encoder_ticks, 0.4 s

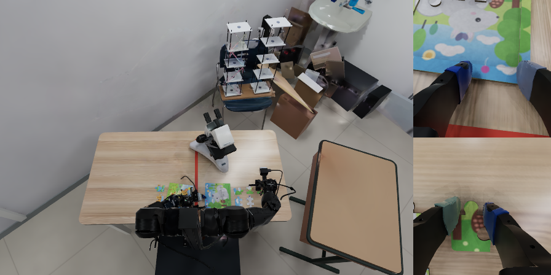R joints 27 49 -49 36 64 17 -22, 292 -377 17, 35 1 -94, 2 -100 -1, 22. L joints -22 -19 69 50 -1 -24 -27, 191 -51 16, 10 -87 -47, -99 -12 0, 40. Camera -155 -47 1329, 51 -1 -86, 0 -100 1
2360,2605,1489,2461,2772,2245,1800,22,1798,1837,2829,2612,2037,1773,1746,40

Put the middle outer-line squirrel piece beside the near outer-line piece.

2322,2658,1501,2582,2805,2185,1767,21,1804,1825,2840,2602,2051,1779,1781,40
